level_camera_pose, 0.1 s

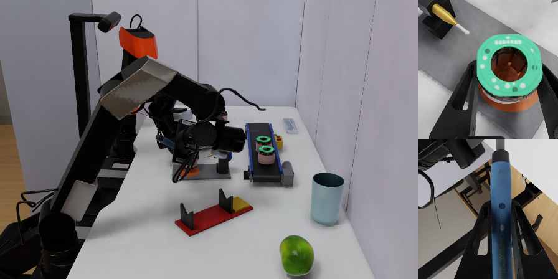R -84 452 998, -36 52 77, -14 79 -60, 15. L -56 531 1093, 49 60 -63, -79 0 -61, 43. Camera 573, 0 40 92, 100 0 0
R479613499464552577486579440015 L486633523549560437421500439043

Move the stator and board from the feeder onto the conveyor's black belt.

R479613499464552577486579440000 L485632522559559445432500427032
